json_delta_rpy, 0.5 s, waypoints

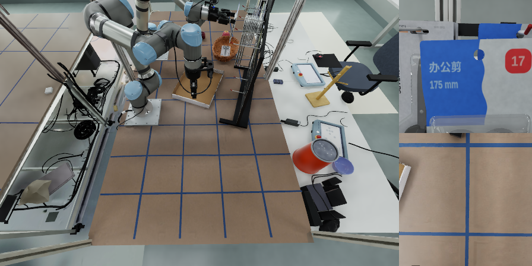R 402 -504 357, 0 0 -100, 1 -100 0, 88. L 661 0 471, 98 -18 -9, -17 -98 4, 82. Camera 433 -1113 997, -1 48 -87, 100 -1 -1

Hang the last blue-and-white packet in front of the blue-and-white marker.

{"left": {"position": {"x": -6.2, "y": -35.3, "z": 22.8}, "rotation": {"roll": 1.6, "pitch": -5.6, "yaw": -2.2}, "grip": 0.47}}
